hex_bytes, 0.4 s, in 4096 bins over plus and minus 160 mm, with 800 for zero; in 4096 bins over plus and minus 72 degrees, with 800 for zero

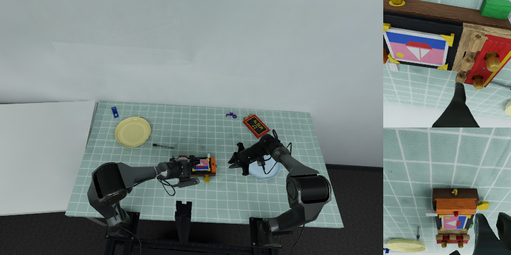R 204 921 381, -49 87 -4, 5 -1 -100, 15. L -13 926 393, -1 87 49, -99 7 -13, 56. Camera 1025, 2 85 53, 100 -3 0

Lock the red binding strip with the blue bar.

800800800800800800D766747DB8BE7DB8026297DD
